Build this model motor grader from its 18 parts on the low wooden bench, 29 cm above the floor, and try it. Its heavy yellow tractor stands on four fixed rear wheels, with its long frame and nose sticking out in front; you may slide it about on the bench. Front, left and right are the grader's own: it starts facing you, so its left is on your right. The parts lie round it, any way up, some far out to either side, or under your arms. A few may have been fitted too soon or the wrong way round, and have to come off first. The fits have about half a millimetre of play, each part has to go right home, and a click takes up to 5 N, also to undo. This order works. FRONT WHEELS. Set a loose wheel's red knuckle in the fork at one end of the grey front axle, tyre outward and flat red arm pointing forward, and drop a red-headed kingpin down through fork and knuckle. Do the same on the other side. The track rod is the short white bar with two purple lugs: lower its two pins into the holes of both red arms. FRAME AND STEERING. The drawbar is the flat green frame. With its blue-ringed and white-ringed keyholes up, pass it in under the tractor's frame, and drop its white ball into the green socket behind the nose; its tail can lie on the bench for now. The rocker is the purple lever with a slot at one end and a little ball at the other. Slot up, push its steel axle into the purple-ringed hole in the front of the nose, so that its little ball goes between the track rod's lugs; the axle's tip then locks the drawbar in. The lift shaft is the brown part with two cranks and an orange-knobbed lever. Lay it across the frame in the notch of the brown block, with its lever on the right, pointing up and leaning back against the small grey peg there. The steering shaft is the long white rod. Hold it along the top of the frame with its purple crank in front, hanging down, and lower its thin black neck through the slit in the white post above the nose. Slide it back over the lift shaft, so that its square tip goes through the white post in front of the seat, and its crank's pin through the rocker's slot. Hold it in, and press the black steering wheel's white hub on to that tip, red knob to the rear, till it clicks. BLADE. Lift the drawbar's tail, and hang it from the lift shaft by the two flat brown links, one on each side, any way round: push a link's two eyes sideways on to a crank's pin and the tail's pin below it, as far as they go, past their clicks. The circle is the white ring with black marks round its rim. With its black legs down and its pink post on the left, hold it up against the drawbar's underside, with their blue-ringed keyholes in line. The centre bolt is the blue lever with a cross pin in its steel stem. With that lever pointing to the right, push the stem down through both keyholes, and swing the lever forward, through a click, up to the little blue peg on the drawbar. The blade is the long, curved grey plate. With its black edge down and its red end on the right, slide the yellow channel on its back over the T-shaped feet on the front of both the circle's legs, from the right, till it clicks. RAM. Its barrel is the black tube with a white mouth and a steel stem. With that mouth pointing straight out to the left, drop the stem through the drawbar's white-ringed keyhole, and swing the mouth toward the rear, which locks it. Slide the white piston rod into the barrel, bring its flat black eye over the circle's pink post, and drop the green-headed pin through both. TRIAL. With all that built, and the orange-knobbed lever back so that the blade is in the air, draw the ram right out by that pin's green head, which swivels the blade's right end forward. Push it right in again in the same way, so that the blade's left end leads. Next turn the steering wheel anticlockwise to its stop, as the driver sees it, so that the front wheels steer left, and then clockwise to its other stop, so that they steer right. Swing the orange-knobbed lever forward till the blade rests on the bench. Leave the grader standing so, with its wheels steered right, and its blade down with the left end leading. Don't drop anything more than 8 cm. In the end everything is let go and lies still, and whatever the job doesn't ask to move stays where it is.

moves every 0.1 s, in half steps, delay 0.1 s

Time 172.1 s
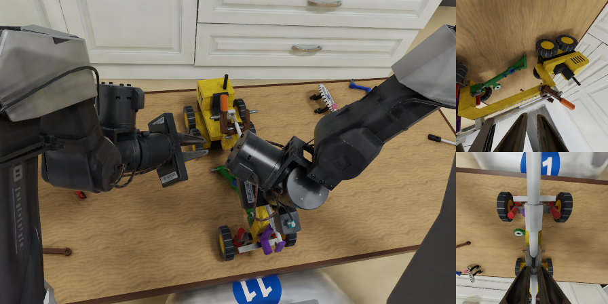C554 R530642333488587549404502473011 L506634346574547547470460587015

R500510500
R502506501
R502504501
R504504502
R504504502
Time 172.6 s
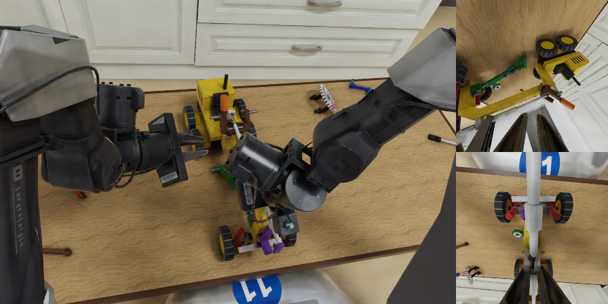C554 R530643333488587549404502473011 L506634346574547547470460587015

R504504502
R502504501
R502504501
R502504501
R502502501
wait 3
R499500506
R495498513502500501490
R494498517
R494500515
R495500513
R497500514
R495502518
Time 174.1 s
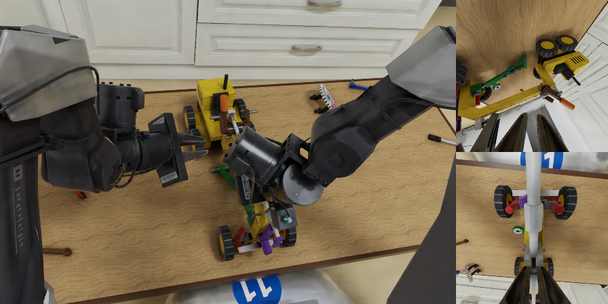C554 R529644335488586549404503472011 L506634346574547547470460587015

R496500521
R497500514
R499500502
R497498496
R497498496
